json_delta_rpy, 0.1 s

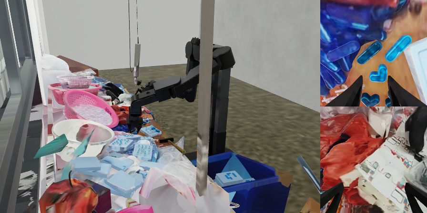R 450 -240 118, 80 -2 -60, -1 -100 3, 99. L 570 117 20, 1 -20 -98, -98 17 -5, 40. Camera 976 1756 807, -31 -89 -34, -94 33 0

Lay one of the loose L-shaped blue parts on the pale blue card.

{"left": {"position": {"x": -0.2, "y": -0.7, "z": -0.3}, "grip": 0.41}}
